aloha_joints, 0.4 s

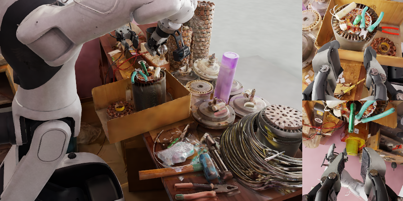R joints 43 -54 -40 -102 163 50 -12, 374 -42 313, -12 56 -82, -91 -39 -14, 27. L joints 32 -14 -17 -107 38 -46 6, 359 155 261, 13 -91 -40, -99 -14 0, 36. Camera -19 -911 720, 33 75 -57, 91 -41 -1
[0.553, -0.246, -0.296, -1.875, 0.655, -0.802, 0.106, 0.30, 0.745, -0.942, -0.691, -1.772, 2.841, 0.877, -0.204, 0.22]

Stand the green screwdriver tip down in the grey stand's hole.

done
